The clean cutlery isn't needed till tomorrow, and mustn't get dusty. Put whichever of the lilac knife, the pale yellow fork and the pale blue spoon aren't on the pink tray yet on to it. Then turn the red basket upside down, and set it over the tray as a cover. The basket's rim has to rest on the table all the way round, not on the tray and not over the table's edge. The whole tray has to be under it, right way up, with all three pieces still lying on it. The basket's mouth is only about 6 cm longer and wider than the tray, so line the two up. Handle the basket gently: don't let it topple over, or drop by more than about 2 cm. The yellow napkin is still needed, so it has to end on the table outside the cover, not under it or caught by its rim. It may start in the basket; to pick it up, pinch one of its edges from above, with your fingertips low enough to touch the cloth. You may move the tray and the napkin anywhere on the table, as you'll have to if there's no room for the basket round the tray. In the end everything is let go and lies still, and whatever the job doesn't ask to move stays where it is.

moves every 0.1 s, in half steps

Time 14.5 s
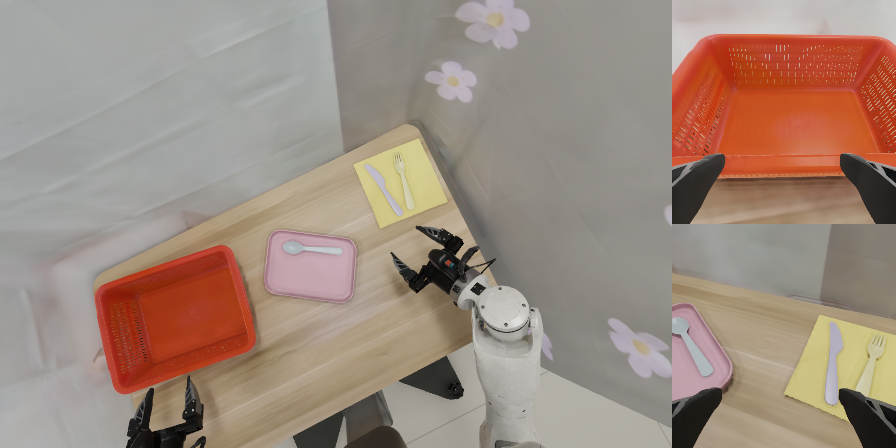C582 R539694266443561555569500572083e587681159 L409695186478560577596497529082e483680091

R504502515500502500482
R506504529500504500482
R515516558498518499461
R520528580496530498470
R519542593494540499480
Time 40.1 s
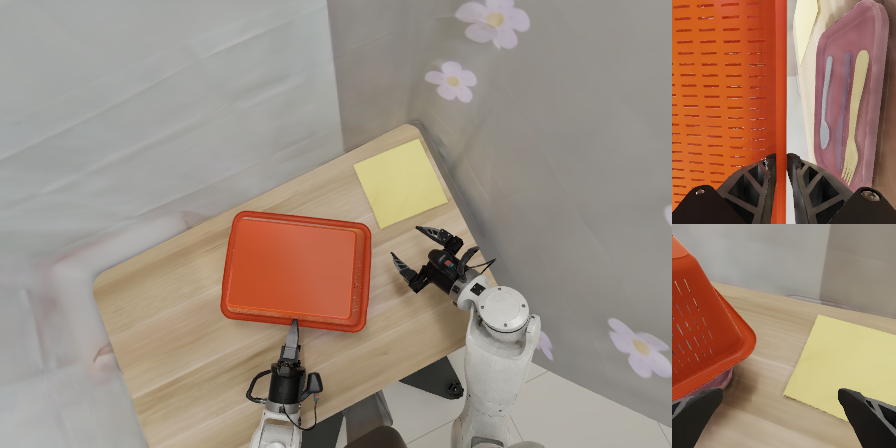C582 R539694266443561555570499572082e574684159 L476701221512514598498599486006e482674081

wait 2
L502504501
L504506502497502501494
L507514503493502501494
L511516505491502500494
L513518506491502500494
L513520506491502500494
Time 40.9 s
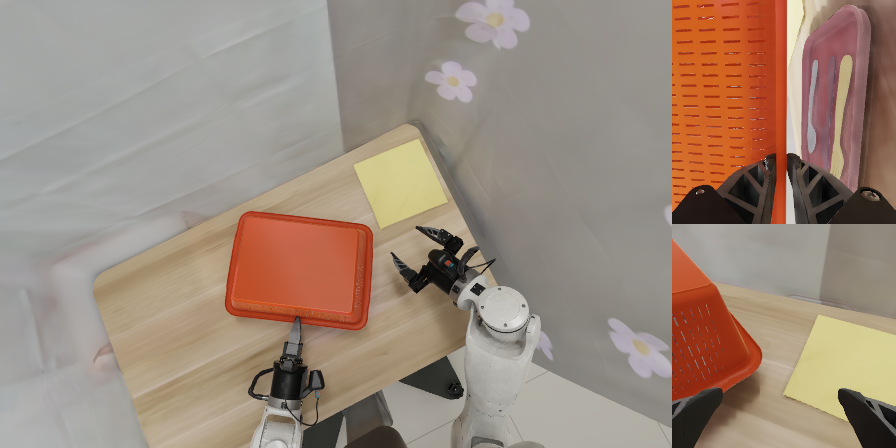C582 R539694266443561555570499572082e574684159 L477705222513521597498598479006e482675083

L512526503491502500494
L508530502490500502494
L505534498488500501494
L502534496487500500494
L501534494484500501494
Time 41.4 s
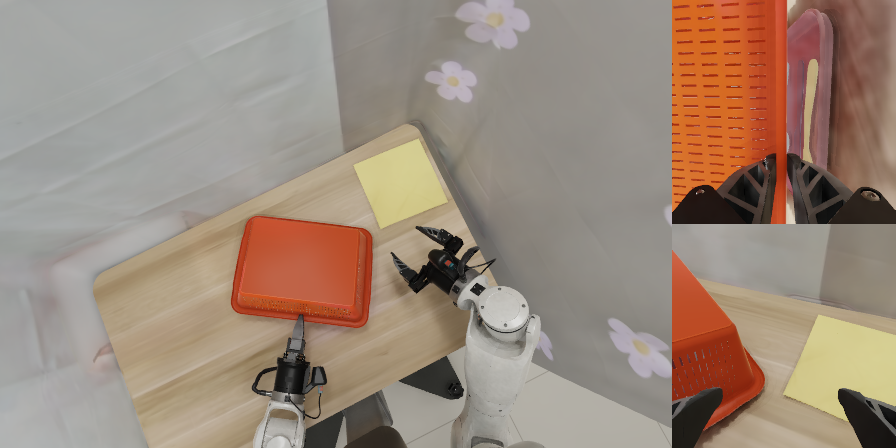C582 R539694266443561555570499572082e574684159 L478713222512531594496595469006e482676084

L503532495484500501494
L503534493481502502494
L503538488479502503494
L501534487479500503493
L501534487477500502492
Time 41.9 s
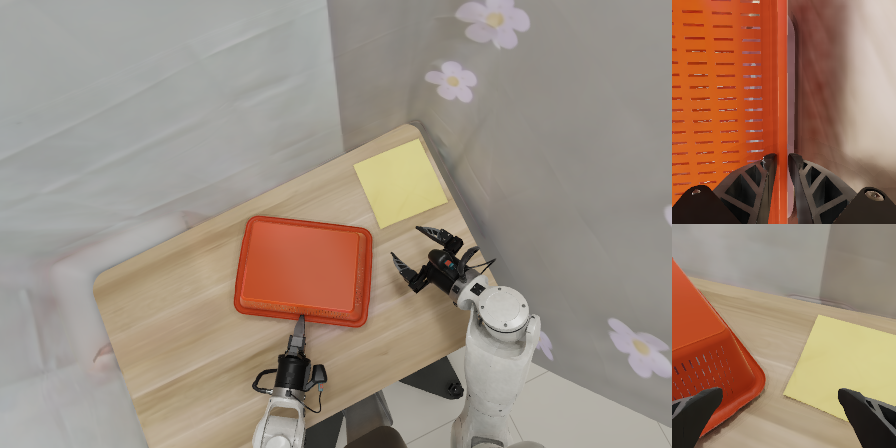C582 R539694266443561555570499572082e574684159 L478719220511546588494589454009e482677086

L501530489477500502492
L502528490477500502491
L502526492479500501491
L502524492481502502490
L503518495486502502490
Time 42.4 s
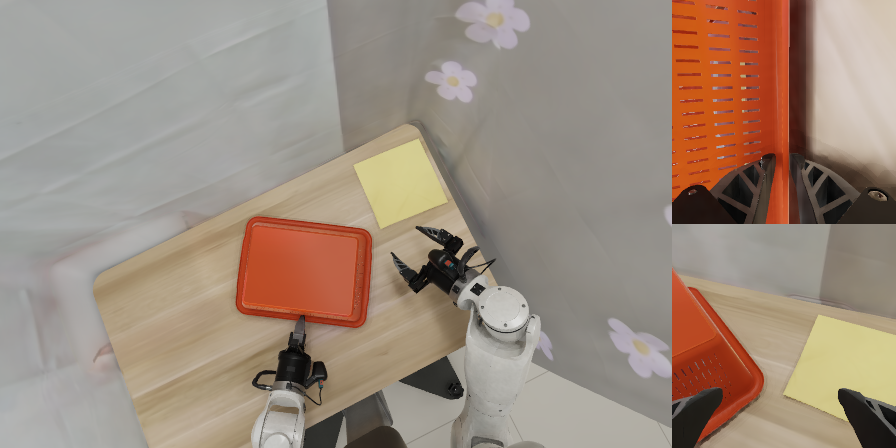C582 R539694266443561555570499572082e574684159 L478725219510560579493580440011e483679089

L503512495491500500490
L504510495494500499514
L503510495496500500509
L502506496497500501505
L502506496
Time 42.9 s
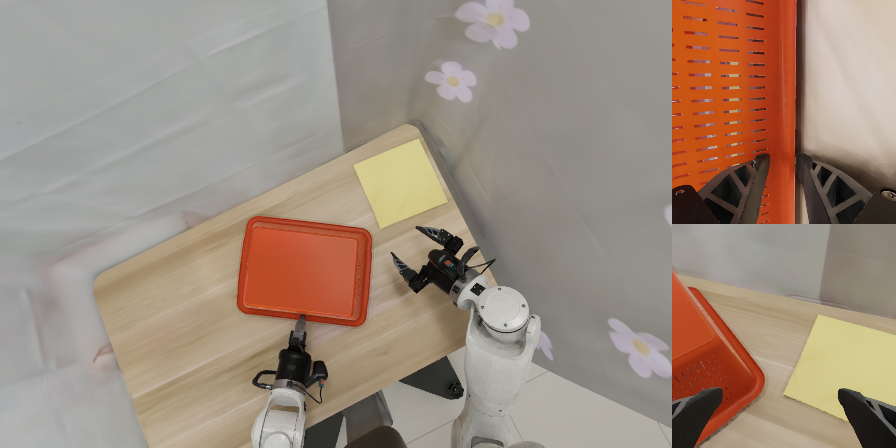C582 R539694266443561556570499572082e574684159 L478725218510563577493578438019e483679090

L502506496
L502506496
L502506496
L501506498
L501506498
L501506498
L503504495
L502504492
L499500484498500499509
L496494476498502499509
L485476471500502500540
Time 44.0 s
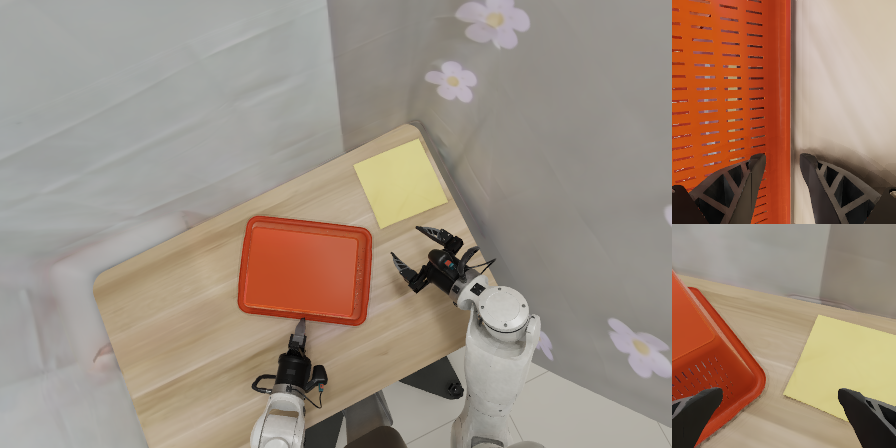C582 R539694266443561556570499572082e574684159 L477724215511563577493577437032e483678087

L475462468500500500536
L463452470499498502540
L455446473502500501526
L463456480502500501513
L472474485
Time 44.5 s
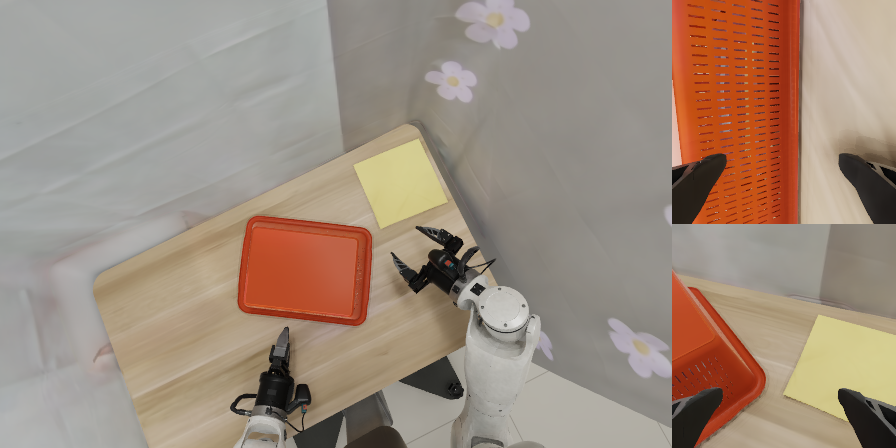C582 R539694266443561556570499572082e574684159 L469714208510564576493577436081e480674081

L490486493
L496494498
hold
hold
hold
hold
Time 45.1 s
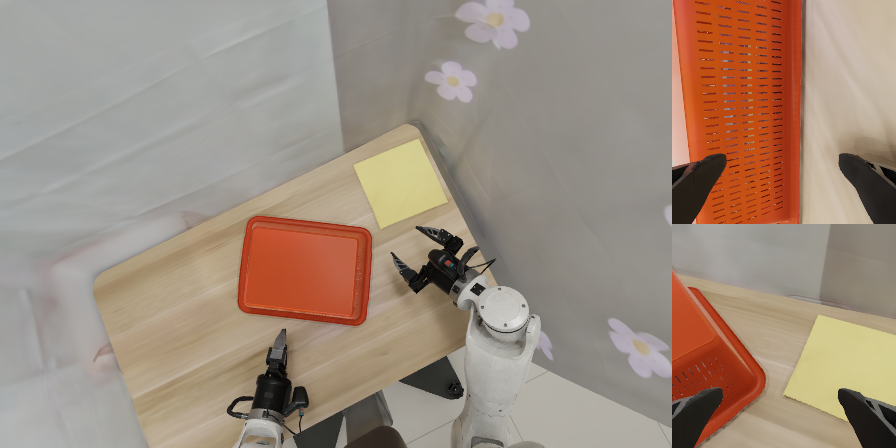C582 R539694266443561556570499572082e574684159 L468713208510564576493577437081e480674081

hold
hold
hold
hold
hold
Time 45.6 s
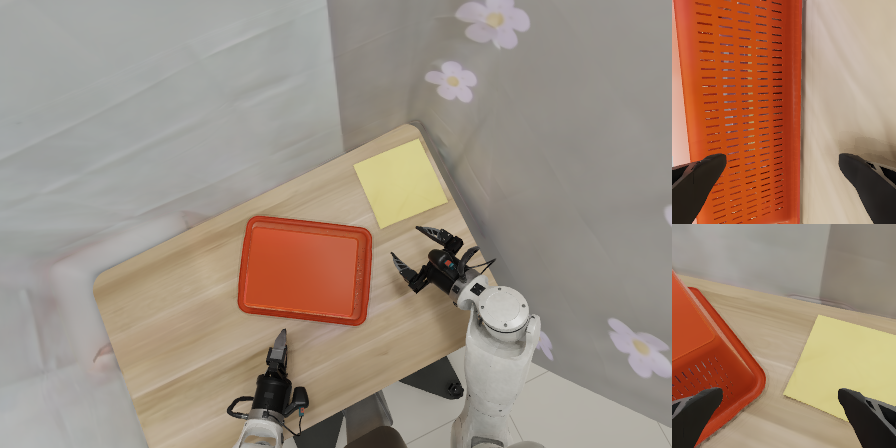C582 R539694266443561556570499572082e574684159 L468713208510564576493577437081e480674081

hold
hold
hold
hold
hold
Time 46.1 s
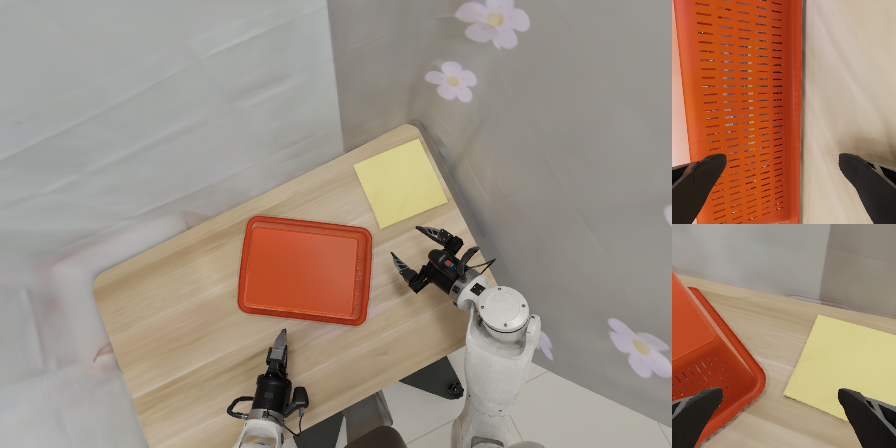C582 R539694266443561556570499572082e574684159 L468713208510564576493577437081e480674081

done
